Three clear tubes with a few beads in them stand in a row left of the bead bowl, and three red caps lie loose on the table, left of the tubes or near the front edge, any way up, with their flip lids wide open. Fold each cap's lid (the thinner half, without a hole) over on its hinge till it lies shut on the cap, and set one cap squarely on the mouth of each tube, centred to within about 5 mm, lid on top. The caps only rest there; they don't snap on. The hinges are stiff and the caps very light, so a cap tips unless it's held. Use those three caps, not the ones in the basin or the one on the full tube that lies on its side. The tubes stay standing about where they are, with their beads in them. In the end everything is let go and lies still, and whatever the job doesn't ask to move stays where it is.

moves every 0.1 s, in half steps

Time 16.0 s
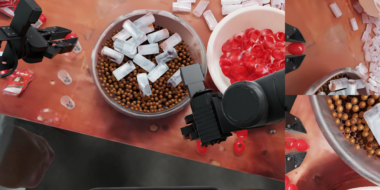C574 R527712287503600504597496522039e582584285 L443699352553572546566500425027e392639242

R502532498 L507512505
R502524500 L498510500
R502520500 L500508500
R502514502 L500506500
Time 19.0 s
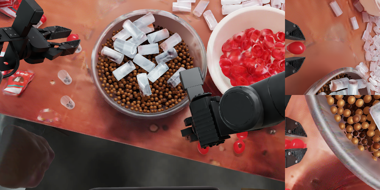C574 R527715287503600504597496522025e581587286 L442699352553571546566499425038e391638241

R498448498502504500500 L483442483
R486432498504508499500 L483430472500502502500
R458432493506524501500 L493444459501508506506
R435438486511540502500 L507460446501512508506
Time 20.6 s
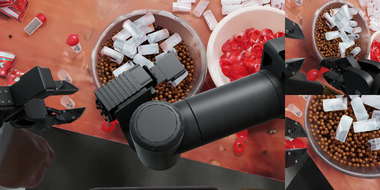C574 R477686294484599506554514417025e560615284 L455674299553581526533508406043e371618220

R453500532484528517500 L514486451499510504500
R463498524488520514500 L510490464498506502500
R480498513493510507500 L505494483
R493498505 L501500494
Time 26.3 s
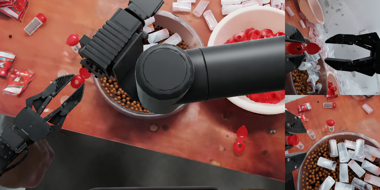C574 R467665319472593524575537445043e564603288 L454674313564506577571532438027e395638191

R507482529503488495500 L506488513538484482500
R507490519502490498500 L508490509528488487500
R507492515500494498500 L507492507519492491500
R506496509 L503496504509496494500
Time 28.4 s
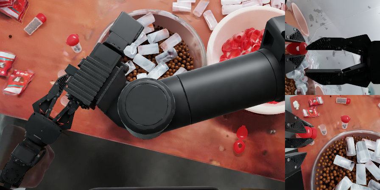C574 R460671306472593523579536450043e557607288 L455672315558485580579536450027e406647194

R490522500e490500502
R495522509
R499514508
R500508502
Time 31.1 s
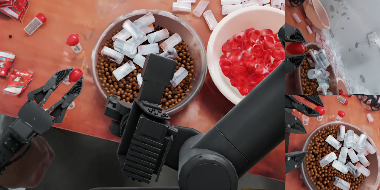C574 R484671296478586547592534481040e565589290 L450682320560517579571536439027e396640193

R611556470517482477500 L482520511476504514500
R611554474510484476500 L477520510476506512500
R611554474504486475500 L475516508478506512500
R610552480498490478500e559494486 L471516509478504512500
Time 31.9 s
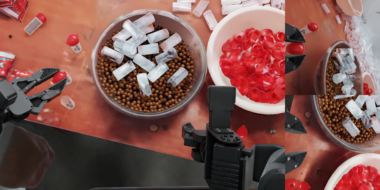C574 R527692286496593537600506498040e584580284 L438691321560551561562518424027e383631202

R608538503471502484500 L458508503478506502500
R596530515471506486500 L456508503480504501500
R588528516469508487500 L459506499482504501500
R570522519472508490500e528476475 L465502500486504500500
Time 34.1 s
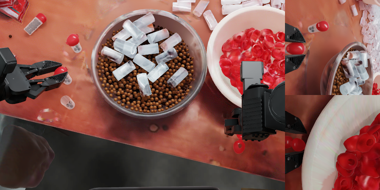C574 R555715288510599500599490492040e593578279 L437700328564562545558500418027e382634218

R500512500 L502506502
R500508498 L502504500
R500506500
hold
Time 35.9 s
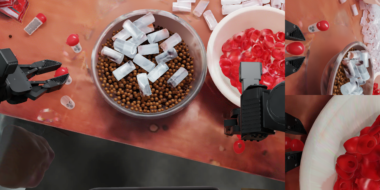C574 R555716288510600500599490492034e592579279 L437701328564562545558500418036e382634218

R502504500502500500488
R504504497500500500488
R508504497500500500488
R510504496500500498488
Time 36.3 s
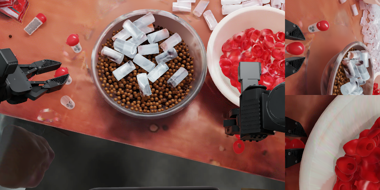C574 R554716288509600501599491492025e592579279 L437701328564562545558500418037e382634218

R510504496500502498488
R510504496498502498494
R510504496498502498494
R510490496500502498494 L493482497
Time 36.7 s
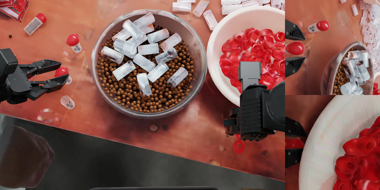C574 R555716288509600500599491492025e593578279 L437700328564562545558500418037e382633218

R508474497500500498504 L487464492
R493450495502502500500 L482446487
R483436497504506499500 L482438479500502502500
R448438492510514500500 L498452478499506508506
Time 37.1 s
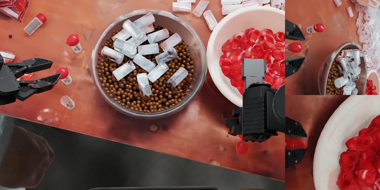C574 R553706287511599502599489488025e594574278 L434690325563563545557501418038e378628215

R420442493518520501500 L515472477500510512506
R399454480517522503500 L529484477500514512505
R397464476515522506500 L529490477500514512500
R391468479513524508500e456566529 L533490476500514512500
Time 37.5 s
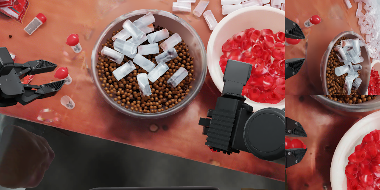C574 R535696287512598514595493469025e588579282 L439687320561569539549505413043e374623216

R388468482510526511500e448576529 L532488474500514514500
R378470487509530517500 L534484470500514514500
R377470492507530519500 L533480468500514514500
R376474498504532522500 L533478464498516514500
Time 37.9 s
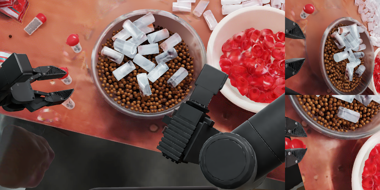C574 R512689286506598520585505448025e575592287 L445684313557575533540509409043e372619218

R378478508500536524500e438582506 L530476463498516512500
R379482518494538527500e454588493 L528472461498514512500
R382488521491540530500 L527470457498512512500
R385492531485540533500 L527464455498512512500
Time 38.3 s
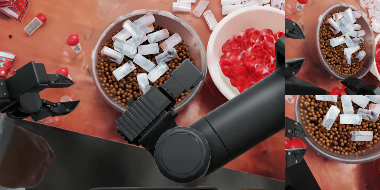C574 R489685291492598516566517427025e565607286 L451679305553581526530510405043e370614222

R388496534481540535500 L523464454498512511500
R409500539479536532500 L518466461499512508500
R422504533478530528500e477580461 L513470466499508508500
R448504527483524521500e482566464 L508476476499504506500
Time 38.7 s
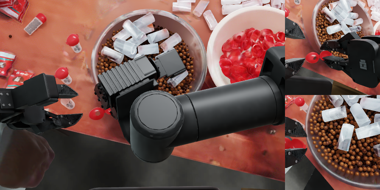C574 R471685299474596507543518412025e561621281 L454673297549584521524510403043e368611224

R463508512484516515500 L508480485501504504500
R481504507491508508500 L503490493
R494502503 L500496498
hold
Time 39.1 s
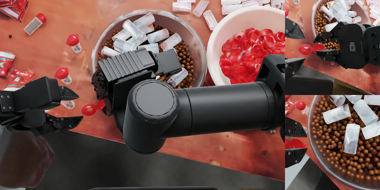C574 R468685300470595504538515409025e559625279 L455671295548585521522511403043e368610224

hold
hold
hold
L508510501504496499500
L516522501510492500500
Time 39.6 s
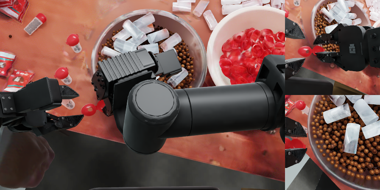C574 R468685300470595504538515409025e559626278 L455672296548584525524514404043e369611224

L526532496510492500500
L528536496508494501500
L522532500
L519526503
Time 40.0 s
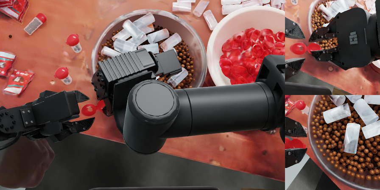C574 R468685300470595504538515409025e559626278 L460679296546583530527519406043e371617223

L511518506
L507514505
L503508506
L503506504
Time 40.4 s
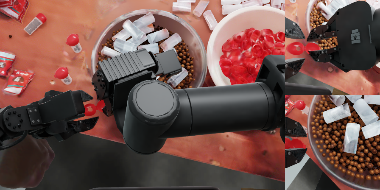C574 R468685300470595504538515409025e559626278 L461681297546583530527519406043e372619225

L502502502502500500494
L500500502502500500494
L500500500500500500488
L500500502500500500488
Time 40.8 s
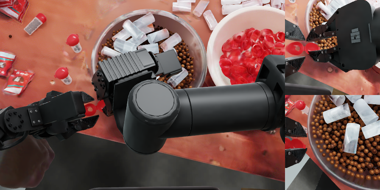C574 R468685300470595504538515409025e559626278 L461681297546583531527519406034e372619225

L500500502500500500488
L500500500500500500488
L500500500500500500488
L500500500500500500488
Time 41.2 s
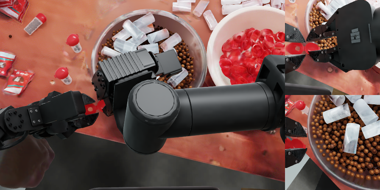C574 R468685300470595504538515409025e559626278 L461682297546583530527519406027e372619225

L500500500500500500494
L500500500500500500494
L500500500500500500494
L500500500500500500504
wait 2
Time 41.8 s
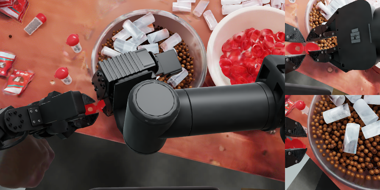C574 R468685300470595504538515409025e559626278 L461682297546583530527519406027e372619225

R500500500500500500514
R500500500500500500514
R500500500500500500511
R500500500500500500505
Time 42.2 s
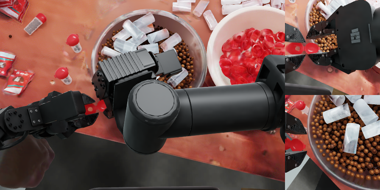C574 R468685300470595504538515409037e559626278 L461682297546583530527519406027e372619225

hold
hold
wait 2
R506482499
R510464498
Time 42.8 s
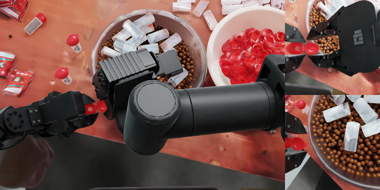C574 R469684299470595503538515408038e560625279 L461682297546583530527519406027e372619224

R509442517503498504505 L490500512502496498500
R507430529501498506505 L480500524503494495500
R486452561502494514500 L453500550510490488500
R463478585505490521500 L432500570517486481500
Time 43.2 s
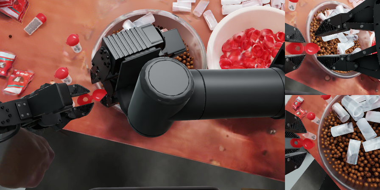C574 R466673307463593502541519411042e562621281 L457680305551577538533523409027e371617219

R462498593506490523500 L417502574521482478500
R462502591506488525500 L420500570522484476500
R469504582508484525500e493530481 L433492560529488477500
R474504575512482524500e491532479 L444484554535490478500
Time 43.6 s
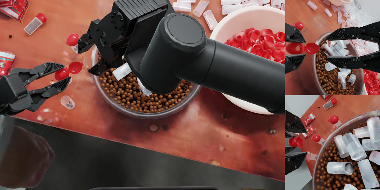C574 R459673324446584503548533418043e562625278 L443677320559557557545534418027e372617208

R476506551512484522500 L463482534534494482500
R482502541513486520500 L474482525530496487500
R490500526510488515500 L486484514525498490500
R499502520509492509500 L493488507517500493500
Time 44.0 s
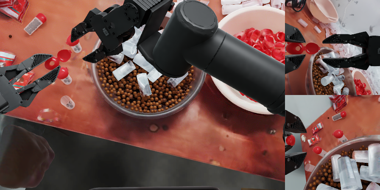C574 R455672331436577503551546427043e562627277 L439673324563539568551546427027e376623202

R500502510505496503500e494514491 L496494503510500496500
R503504506e492514491 L498498502
R496500499
hold
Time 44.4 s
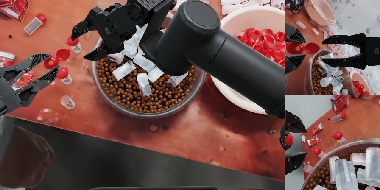C574 R455673332435576503551547428043e562629275 L439673324563536569551547428027e377624201

hold
R487514480
R477530459
R478514455
R489490467
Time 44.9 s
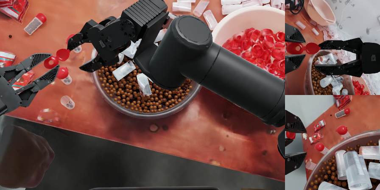C574 R452675325435576503551547428043e561632273 L439673324563536569551548428027e377624202

R490476477
R490476477
R486478476
R479482473
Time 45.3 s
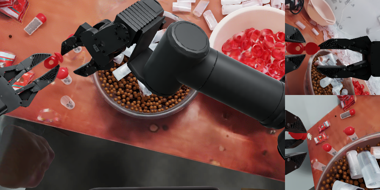C574 R450671321435576504551547428043e561632273 L439672324563536569551548428027e377624202

R464494467
R452502465
R459508472
R471510482
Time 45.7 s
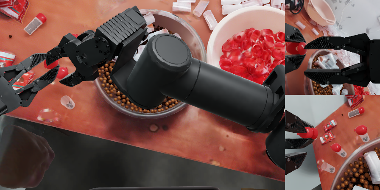C574 R442671316435576503551547428043e556633273 L439672324563536569551548428027e377624202

R483518497
R486522502
R492516503
R498508500
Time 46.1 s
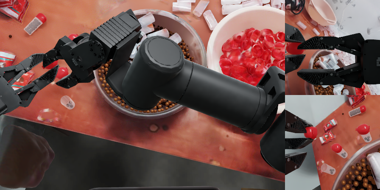C574 R440673316435576503551547428043e554633273 L438673324562537569551548429027e377624202

R508496501 L504496499
R516488499 L504496499
R530468497e532486509
R538450496e540484510 L496502501
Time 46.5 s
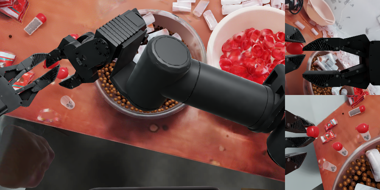C574 R444669314435576503551546428043e557632273 L439672324563536569551548428027e377624202

R530436511 L496502501
R520432523 L496502501
R509456521 L498504500
R504484512
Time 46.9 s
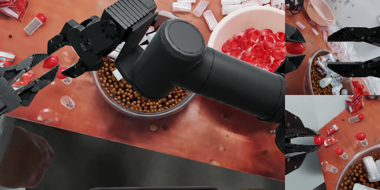C574 R447659317435576504551547428043e560629276 L439672324563536569551548428027e377623201

hold
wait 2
R513486508 L491518483486500500500
R523472517 L482536466472502501500
R535450529 L473556444457502497500
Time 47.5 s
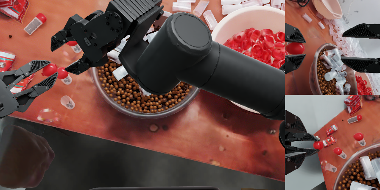C574 R450656319435576503552546428043e562627277 L437678319564545562551536422027e376621201

R544438533 L464568429449500496500
R544438535 L464566429453500496500
R540444534 L469556436459500495500
R528458524 L474542452467498495500
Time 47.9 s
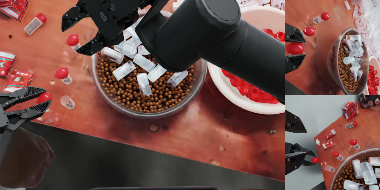C574 R458645325435576503551547428043e566622279 L430690306566560545552507415027e373615200

R522470521 L480530465477498496500
R510486511 L491514483489500498500
R505494505 L497506494
hold
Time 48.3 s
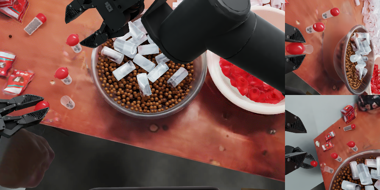C574 R460642326435576504551547428043e567621280 L428693303566563541552500415027e372615201

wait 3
L515504508
L531508517
L545510525
L551512530
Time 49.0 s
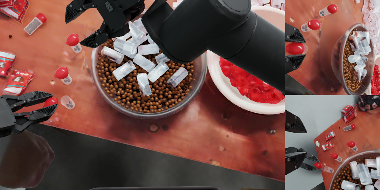C574 R460642326435576504551547428043e567621280 L435696306566563541553499415027e373617205

L545514525
L536514523
L518516513
L507512507
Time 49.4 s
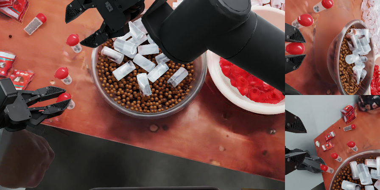C574 R460642326435576504551547428043e567621280 L440699309567563540552499415027e374622209

L500510502
L500506502
L500504502
L500504502
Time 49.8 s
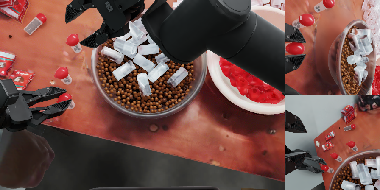C574 R460642326435576504551547428043e567621280 L440700309567563541552500415027e375623209

hold
hold
hold
hold
L500500500500500500514
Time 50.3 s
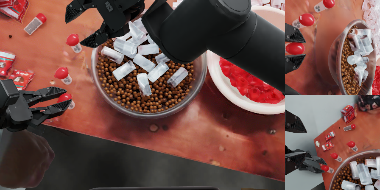C574 R460642326435576504551547428043e567621280 L440700309567563541552500415028e375623209

L500500500500500500512
L500500500500500500509
hold
hold
